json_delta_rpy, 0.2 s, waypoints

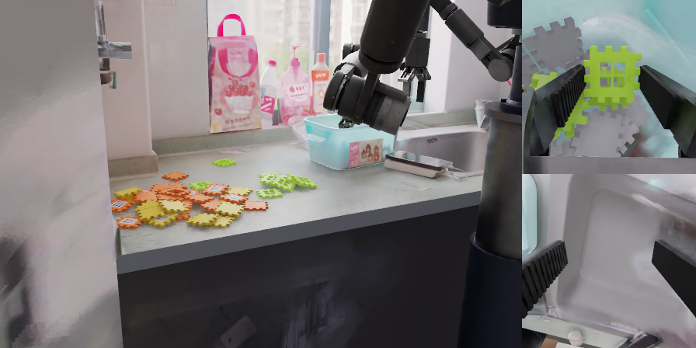R 466 -414 138, -1 4 -100, -4 -100 -4, 75. L 511 -216 59, 23 -63 -74, -77 -58 26, 53. Camera -306 1113 409, 65 -71 -29, -74 -67 0

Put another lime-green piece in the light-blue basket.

{"right": {"position": {"x": 0.0, "y": 0.0, "z": -0.1}}, "left": {"position": {"x": -0.7, "y": 0.8, "z": -0.1}, "rotation": {"roll": -0.1, "pitch": 0.0, "yaw": 0.1}, "grip": 0.89}}
